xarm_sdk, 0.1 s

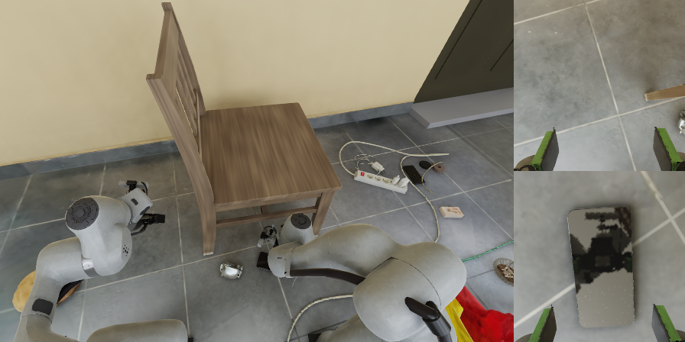R 333 -127 80, 4 12 -99, 94 -34 0, 88. L 351 353 385, 48 -1 -88, -1 -100 1, 88. Camera -103 10 1146, 66 -4 -75, -3 -100 2
right.set_servo_cartesian([332.8, -126.8, 80.3, -180.0, -7.2, 70.4])
right.set_gripper_position(850)
left.set_servo_cartesian([351.2, 353.0, 385.5, 179.5, -28.6, -0.2])
left.set_gripper_position(850)

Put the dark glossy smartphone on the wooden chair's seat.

right.set_servo_cartesian([335.6, -123.9, 80.6, -180.0, -7.8, 70.6])
